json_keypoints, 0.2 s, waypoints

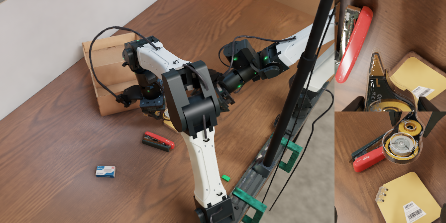R 236 -24 114, 45 73 -52, 86 -50 6, 75. L 325 66 96, -15 -11 -98, 57 -82 1, 39. Camera -117 601 956, 38 -50 -78, -80 -61 0
{"right": {"points": [182.0, -111.1, 175.7, 195.3, -0.2, 111.1, 277.3, -47.5, 116.4]}, "left": {"points": [342.5, 79.8, 213.8, 341.4, 42.1, 96.1, 307.9, 90.8, 95.7]}}

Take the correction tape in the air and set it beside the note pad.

{"right": {"points": [173.0, -116.4, 170.3, 202.6, -6.6, 109.5, 275.0, -67.0, 109.0]}, "left": {"points": [308.3, 46.8, 206.2, 297.6, 21.8, 88.9, 282.3, 34.6, 89.3]}}
